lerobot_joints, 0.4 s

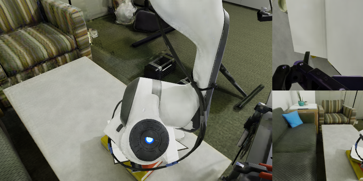R joints 13 52 10 -119 -104 144 73, 476 148 179, 39 -36 -85, -59 61 -53, 89. Camera 236 446 756, 45 -60 -66, -80 -60 0
{"j1.pos": 13.3, "j2.pos": 51.8, "j3.pos": 9.9, "j4.pos": -119.1, "j5.pos": -104.1, "j6.pos": 143.7, "j7.pos": 73.3, "grip.pos": 100}

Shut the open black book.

{"j1.pos": 6.2, "j2.pos": 45.0, "j3.pos": 7.2, "j4.pos": -119.7, "j5.pos": -99.2, "j6.pos": 150.0, "j7.pos": 59.3, "grip.pos": 100}
